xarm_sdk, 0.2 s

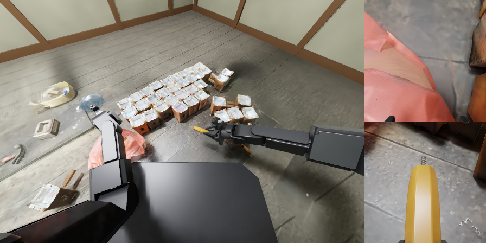R 460 -106 242, 32 74 -58, 92 -40 -1, 22. L 501 408 235, 33 38 -86, 74 -67 -1, 40. Base. Camera 216 25 769, 50 -1 -87, 0 -100 1
right.set_servo_cartesian([459.6, -106.1, 241.5, -179.1, -54.2, 65.5])
right.set_gripper_position(188)
left.set_servo_cartesian([501.4, 408.0, 235.3, -179.4, -30.3, 47.3])
left.set_gripper_position(342)
base.move(0.0, 0.0, 0.0)

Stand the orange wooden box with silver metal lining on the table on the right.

right.set_servo_cartesian([459.7, -106.1, 241.4, -179.2, -54.1, 65.6])
right.set_gripper_position(0)
left.set_servo_cartesian([501.5, 408.0, 235.3, -179.4, -30.4, 47.3])
left.set_gripper_position(344)
base.move(3.2, -9.2, -1.2)
